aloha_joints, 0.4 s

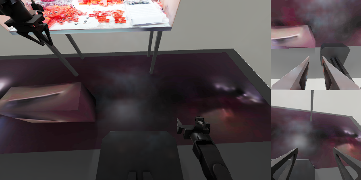R joints 41 9 -3 -116 -1 -3 19, 326 -262 -167, 83 -7 -55, 1 -99 14, 99. L joints 95 -59 -96 80 93 20 -88, 600 419 115, 1 0 -100, -1 -100 0, 36. Torso joints 160. Base. Camera 220 23 353, 50 1 -87, 0 -100 -1
[1.652, -1.030, -1.676, 1.391, 1.628, 0.352, -1.535, 0.36, 0.714, 0.150, -0.052, -2.018, -0.018, -0.046, 0.324, 0.99, 0.160, 0.000, 0.000, 0.000]

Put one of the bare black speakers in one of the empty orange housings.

[1.652, -1.030, -1.676, 1.391, 1.628, 0.352, -1.535, 0.36, 0.713, 0.150, -0.051, -2.017, -0.018, -0.046, 0.325, 0.99, 0.160, 0.020, -0.001, 0.000]
